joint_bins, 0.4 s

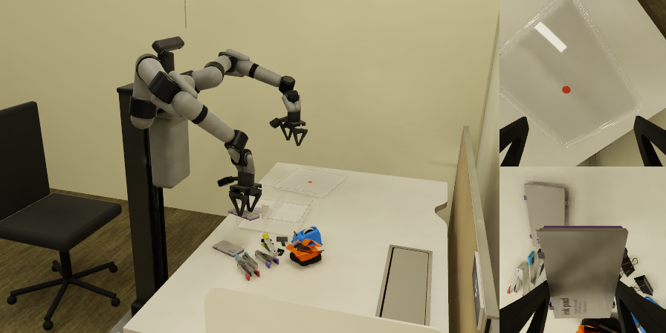R joints -83 45 -103 -95 -31 -20 -54, 371 -189 121, 4 -19 -98, 27 95 -17, 55. L joints -18 97 -19 -110 -16 -41 -64, 362 413 196, 0 0 -100, -71 70 0, 89. Camera 943 -1638 850, -34 88 -34, 93 36 0

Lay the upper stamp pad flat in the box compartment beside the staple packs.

128 116 133 118 128 126 131 125 128 128 128 128 128 128 128 253
